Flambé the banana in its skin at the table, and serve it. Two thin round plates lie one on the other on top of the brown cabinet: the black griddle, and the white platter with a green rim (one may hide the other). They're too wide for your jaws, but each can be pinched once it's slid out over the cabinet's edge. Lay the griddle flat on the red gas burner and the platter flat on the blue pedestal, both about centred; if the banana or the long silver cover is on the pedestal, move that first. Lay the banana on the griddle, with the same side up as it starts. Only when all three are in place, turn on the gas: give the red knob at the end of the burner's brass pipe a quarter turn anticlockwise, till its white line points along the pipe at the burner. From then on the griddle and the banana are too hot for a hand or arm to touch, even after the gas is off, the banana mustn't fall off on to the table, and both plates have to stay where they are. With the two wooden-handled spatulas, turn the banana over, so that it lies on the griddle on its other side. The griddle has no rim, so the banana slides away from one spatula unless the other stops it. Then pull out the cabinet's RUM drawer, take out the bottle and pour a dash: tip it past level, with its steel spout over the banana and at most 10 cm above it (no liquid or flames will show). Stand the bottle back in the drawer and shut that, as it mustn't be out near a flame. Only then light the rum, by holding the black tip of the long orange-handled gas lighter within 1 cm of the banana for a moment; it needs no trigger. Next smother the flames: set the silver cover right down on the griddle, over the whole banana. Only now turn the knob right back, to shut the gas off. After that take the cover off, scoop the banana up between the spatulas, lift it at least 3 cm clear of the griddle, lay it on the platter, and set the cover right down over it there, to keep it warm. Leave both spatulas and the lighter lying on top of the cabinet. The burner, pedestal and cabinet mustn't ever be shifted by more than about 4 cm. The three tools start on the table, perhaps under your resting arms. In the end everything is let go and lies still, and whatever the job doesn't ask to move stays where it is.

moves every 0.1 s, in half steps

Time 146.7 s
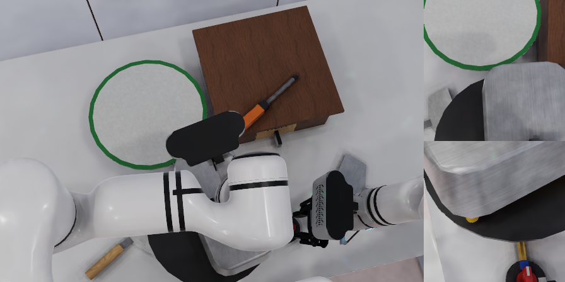C570 R541741296456590503507499600032e622645273 L507707300492598520592500539012e461623278

L504498503
L504498503
L503498505
L504498503
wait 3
L502506500
L502514500
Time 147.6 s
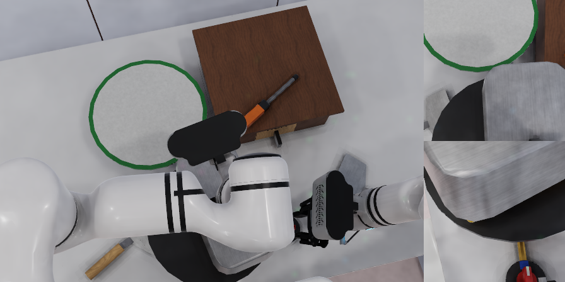C570 R541741296456590503507499600032e622645273 L507708300492598520592499539012e461624278

L500528500
L498538498
L498526498
L499524496
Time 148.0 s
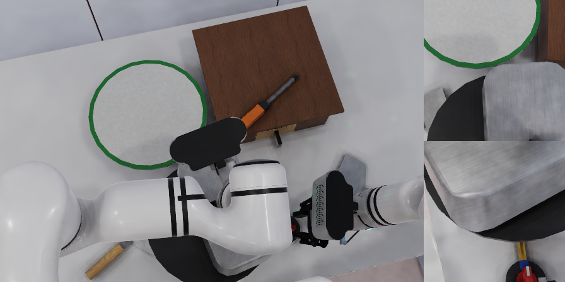C570 R541741296456590503507499600032e622645273 L507713300492598520592499539012e462627277

L498524500
L498526498
L500520498
L498514498
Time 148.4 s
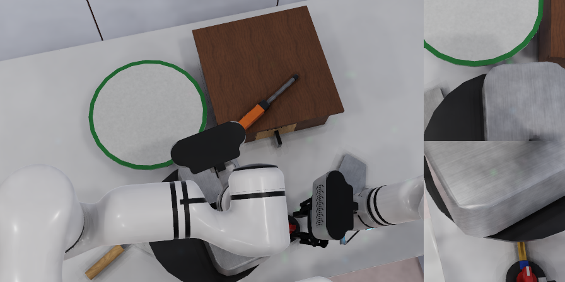C570 R541741296456590503507499600032e622645273 L507717300492598520592499539012e462629277

L498512498
L498514500
L498516498
L498512498
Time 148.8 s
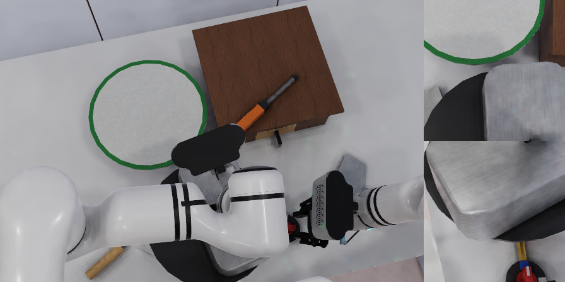C570 R541741296456590503507499600032e622645273 L507719300492598520592499539012e462630277

L498510498
L498508500
L496506497
L498504498
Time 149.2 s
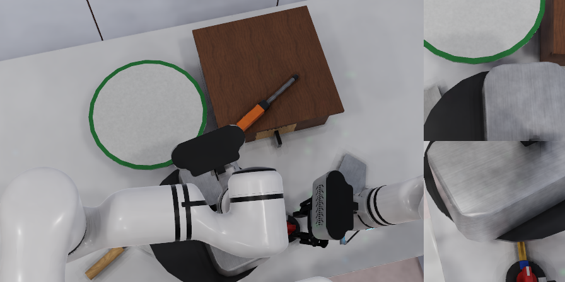C570 R541741296456590503507499600032e622645273 L508720300492598520592499539012e462631277

L498504498
L496504497
L496504497
L498504498
L498504498
L496504497
R500500500500500500491 L496502497498502502514
R500500500500500500491 L496502497498502502509
R500500500500500500494 L498502498498500500506
hold
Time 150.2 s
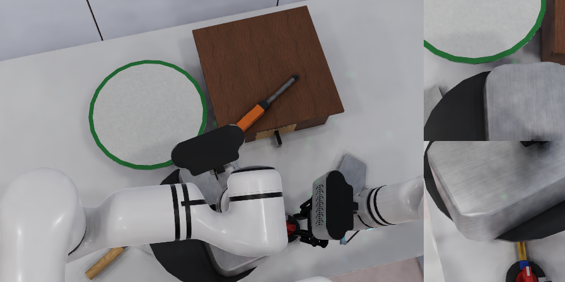C570 R541741296456590503507499600024e622645273 L507720300492598520592500538020e462631277

hold
hold
hold
R496506499
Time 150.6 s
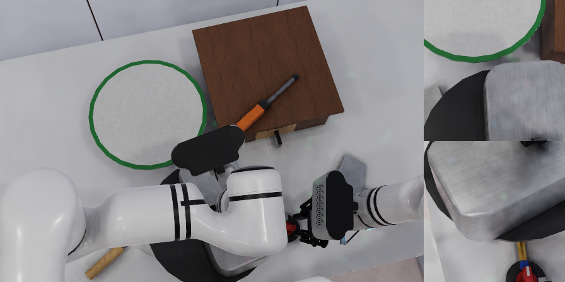C570 R541742296456590504507499600024e622646273 L507720300492598519593500538020e462631277

R494512499500502498500
R488520498
R484522497498500500500
R486518498
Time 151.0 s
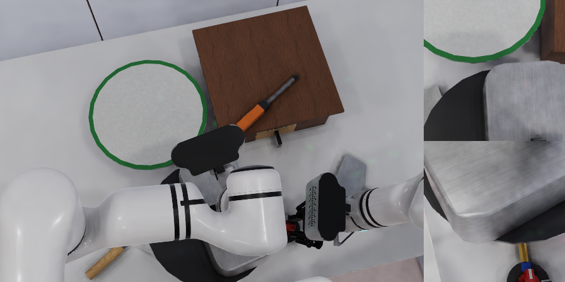C570 R539745296457590504508500600024e620649273 L507720300492598519593500538020e462631277

R488514500
R490512498
R490512500
R490512500
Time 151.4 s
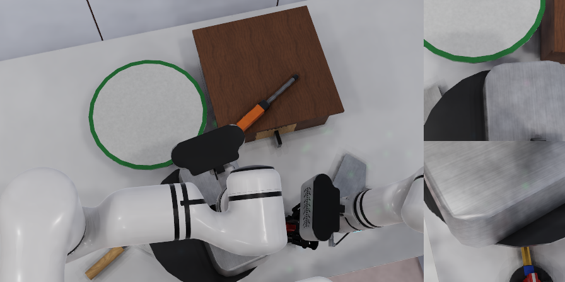C570 R538748296457590503508500600024e619651273 L507720300492598519593500538020e462631277

R494506501
R494506501 Le504488503
R492510501 Le504488503
R492508499
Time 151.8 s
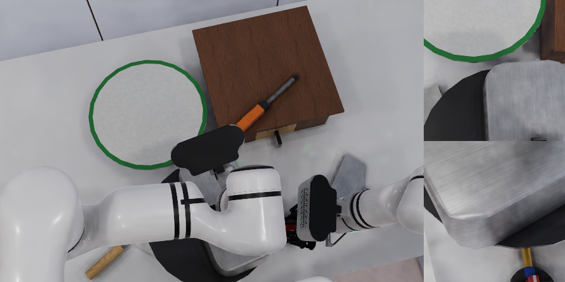C570 R537749296457590503508500600024e618652273 L507720300493598519593500538020e462630277

R494502499
hold
hold
hold
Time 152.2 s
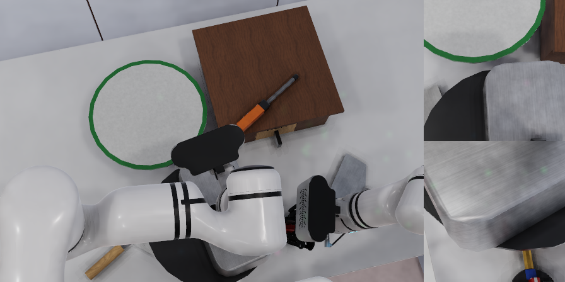C570 R537750296457590503508500600024e617652273 L507720300493598519593500538020e462630277

hold
hold
hold
R500500500500502500487
R500500500500502500487
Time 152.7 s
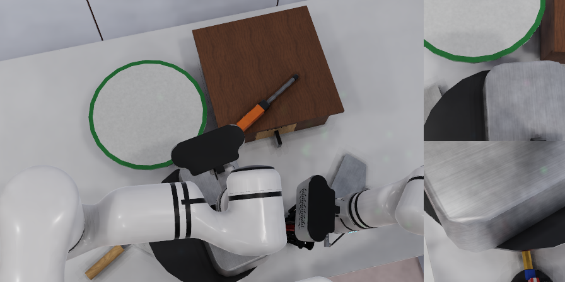C570 R536750296457590504508500600016e617652273 L507720300493598519593500538020e462629277

R500500500500500500492
hold
hold
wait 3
R500500498484534501500
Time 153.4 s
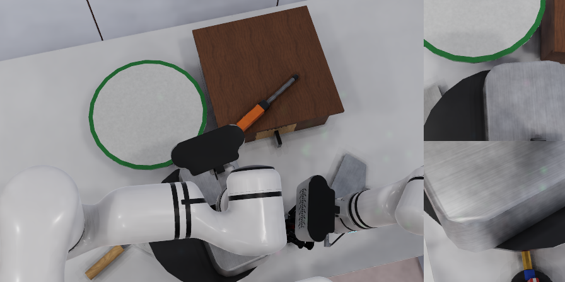C570 R536749296457590504514503599012e617653273 L507720300493598519593500538020e462629277

R500500498467566503500
R501502496463574502500
R501504494463576502500
R499504494463576504500
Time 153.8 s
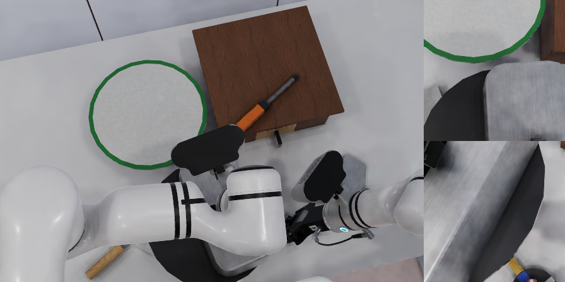C570 R537749297457590504563527573012e617658267 L507720300493598519593500538020e462629277

R499504492463576504500
R497504491461576504500
R497502491461574504500
R495502491461576504500
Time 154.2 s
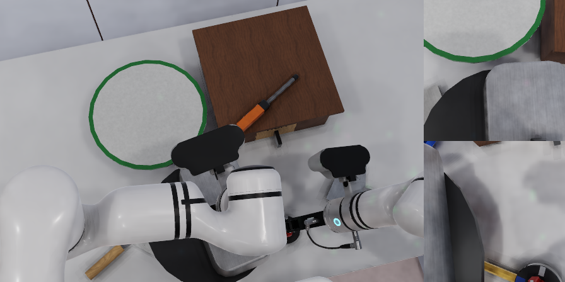C570 R537749297457590504589542517012e614664260 L507720300493598519593500538020e462629277

R495502493463576504500
R495502493479542503500
R493500493494510501500
R494500497
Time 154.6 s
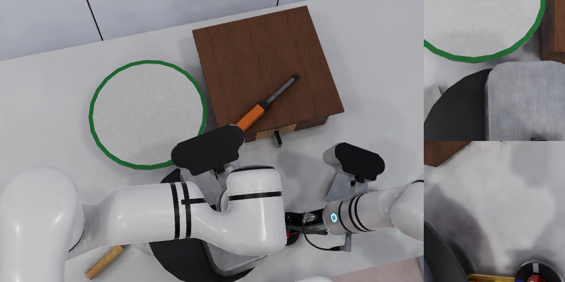C570 R537750296457590503589543487013e612667257 L507720300493598519593500538020e462629277

hold
hold
hold
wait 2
R498500502502498502518 L500500500500500500480
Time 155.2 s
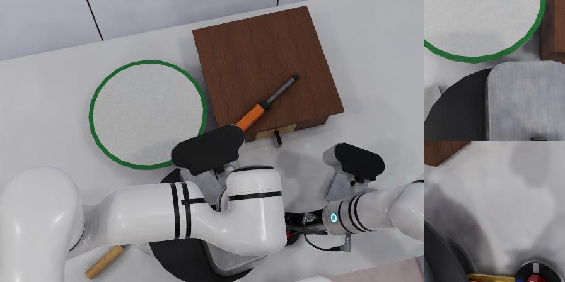C570 R536750296457590503589543488015e612667257 L507720300493598519593500538016e462629277

R498500502502498502518 L500500500500500500480
R500500502500500500512 L498500500500500500488
L500500500500500500488
L500500500500498500489
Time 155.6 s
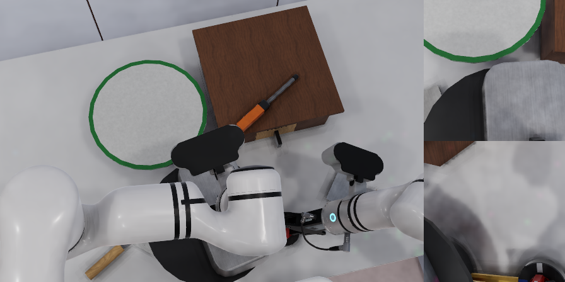C570 R536749296456590503589544488029e612667257 L507720300492598519592500538012e462629277

hold
hold
R504496501 L502494500
R508490499 L500490500
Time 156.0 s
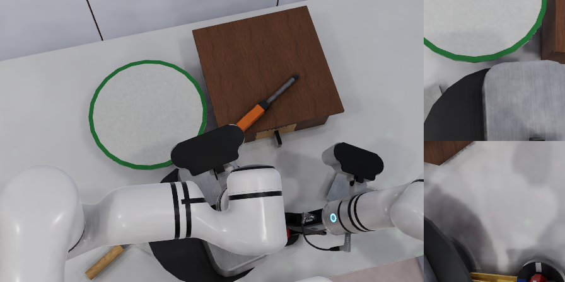C570 R536749296456590503589544488029e612667257 L507720300492598519592500539012e462629277

R514478500 L500476500
R522468504502498500500 L498464502
R535468510509492497500 L491454505
R546470516515488494500 L483450507
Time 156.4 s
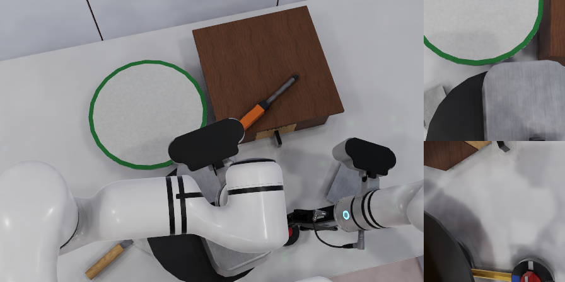C570 R541743297457590505590543494030e616663256 L507713300493598519592500538012e460625278

R553480521519484493500 L460454511502502502490
R557488526523480494500 L441460514
R541492519517488495500 L447476513
R535492518513490494500 L447480515
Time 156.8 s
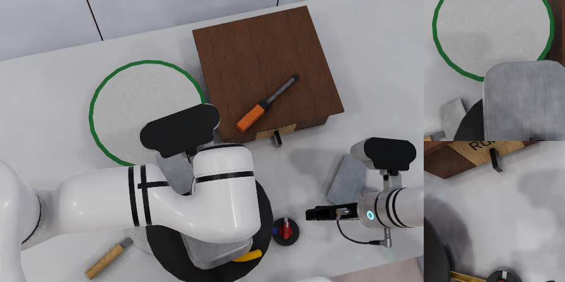C570 R550741301460591512592539510030e622657253 L498706302492598520593500537012e452621278

R535492522517486495500 L439480512500500498490
R540492525519486495500 L424478516
R526496513511492498500 L447486511
R526494514511492498500 L449488512500500500490
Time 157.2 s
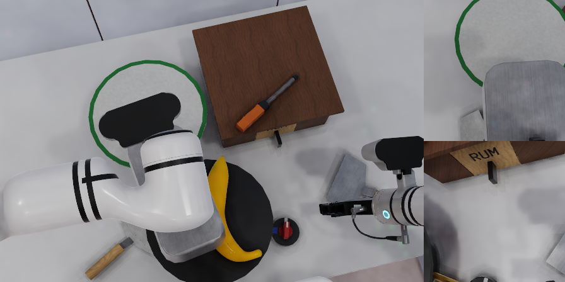C570 R557740305461591518591534523030e625654251 L487703304493598520593500536012e441619276

R533492520515486496500 L441486510
R545492524517486493500 L422482515
R528494515511492496500 L452488510
R525496510512490498500 L451498514500498500490
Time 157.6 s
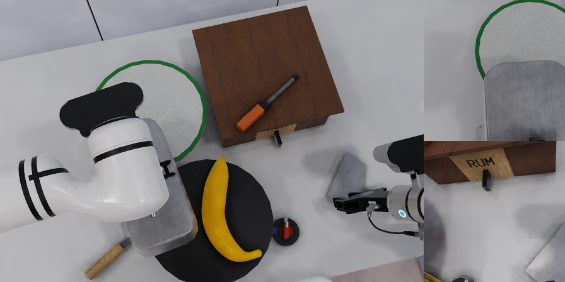C570 R563739308463590523589528535030e628650248 L476700306493598520594500535012e431617272

R528496513517486497500 L440504516500504500490
R538498513517486495500 L424506520
R533500508517484495500 L427514522
R530502503515486496500 L429520523500500498490
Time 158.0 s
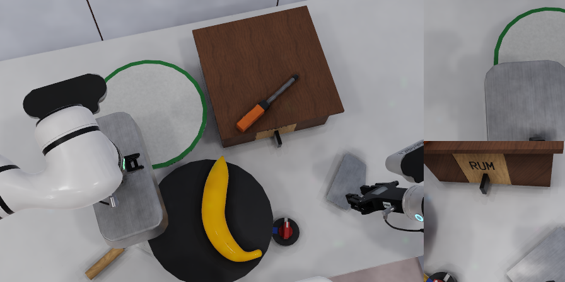C570 R569739310462588530585520549030e630646245 L463702310494598520595500532012e423618267

R526504500515486496500 L427524522
R518502503511492498500 L453516514
R516502501510490500500 L455518515500498500490
R518504499514484498500 L446522517500504500490
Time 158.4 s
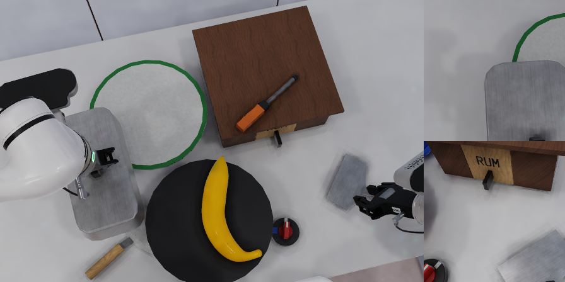C570 R573740310461585534579513559030e631643242 L453706314494598520595499530012e417620263

R527506498515486496500 L428528520
R516502499509494497500 L453518514
R516502501510494500500 L455516515
R518504499514484498500 L446522517500502498490
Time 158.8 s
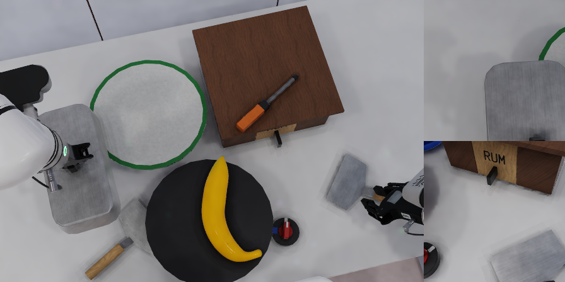C570 R576741309459583538573504569030e632642239 L442710317494598520596500529012e414622260

R525506496514488498500 L430526521500500500490
R514502500508494499500 L456518511
R511506496508492501500 L459520513500500500490
R518504499516484499500 L450530518
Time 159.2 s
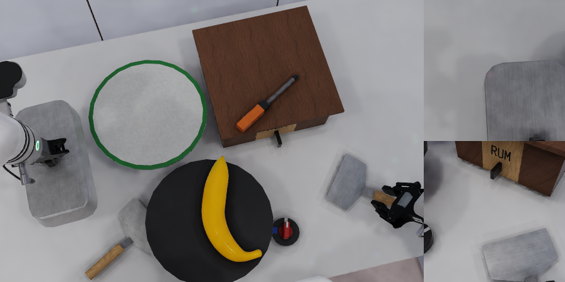C570 R581742310457580542565495576030e630644234 L431715321494598520596500527012e412624258

R517508493512488500500 L444532517500500500490
R516510489516484501500 L473550514500502498490
R523510494523476498500 L495566515500504498490
R518512489516484501500 L521572506
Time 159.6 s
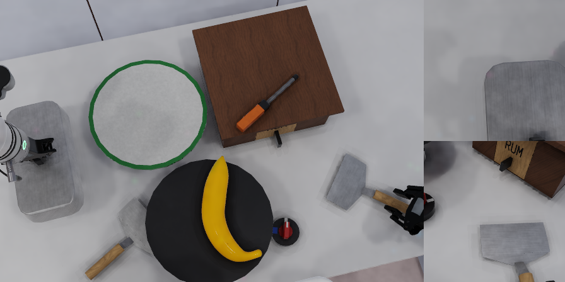C570 R587744308454576546552481584030e625651227 L426725324494598520597500525012e414630258

R509506495512488502500 L538564502498502498490
R508504499510490502500 L542556501
R504502501506494501500 L524534500
R498498502504496501500 L520528501500502500490
